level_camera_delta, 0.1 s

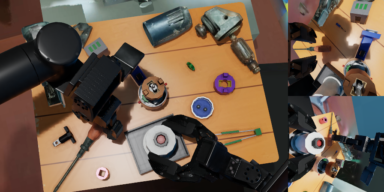R 28 942 86, -79 51 36, 41 -1 91, 65. L -109 953 120, -11 98 -17, 83 0 -55, 44. Camera 1016, 0 98 19, 100 0 0

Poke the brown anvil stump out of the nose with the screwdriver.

R500500500500500500487 L498516499500500500499
